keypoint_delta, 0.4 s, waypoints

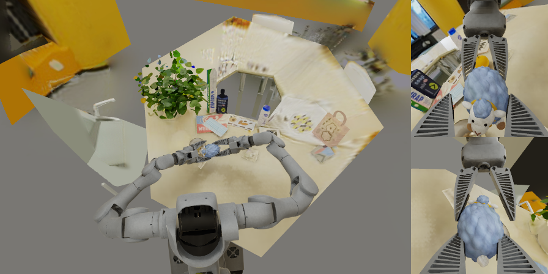R 31 1186 615, -84 54 7, -23 -46 85, 60. L -16 1175 607, 71 51 49, 23 48 -85, 99. Camera 1325, -2 86 51, 100 2 0

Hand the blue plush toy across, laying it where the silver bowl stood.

R491501501490480538511519469 L437469465502502493502499502
